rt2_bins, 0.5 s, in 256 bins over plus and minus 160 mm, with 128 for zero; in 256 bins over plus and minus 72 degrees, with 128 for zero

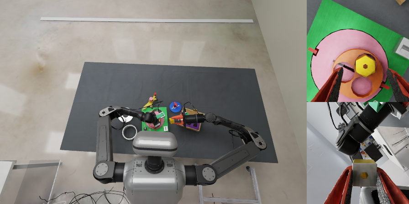R 306 -116 321, -5 98 -20, -64 -19 -74, 29. L 356 -12 113, 18 -30 -94, -87 -50 -1, 60. Camera 78 5 1225, 37 1 -93, 3 -100 0

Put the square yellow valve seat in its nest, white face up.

0 113 123 107 119 123 136 196 128 128 128 128 128 128 97
